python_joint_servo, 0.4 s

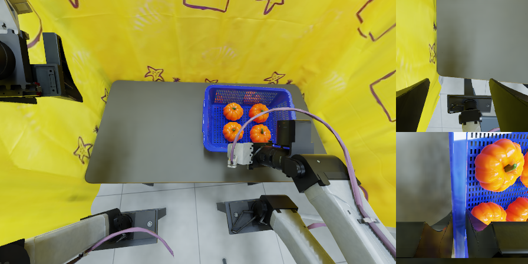R joints -4 47 29 -45 -20 -88, 202 -222 73, 45 30 -84, 89 -10 44, 14. L joints 10 85 111 -87 4 9, 276 275 317, 50 2 -86, 1 -100 -1, 87. Camera 59 7 564, 42 -8 -90, -9 -100 5
right.servo_j([-0.077, 0.819, 0.504, -0.787, -0.343, -1.538])
right.gripper.move(0.014)
left.servo_j([0.183, 1.478, 1.944, -1.512, 0.075, 0.157])
left.gripper.move(0.087)

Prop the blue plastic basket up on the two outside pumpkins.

right.servo_j([-0.117, 0.816, 0.513, -0.782, -0.419, -1.657])
right.gripper.move(0.000)
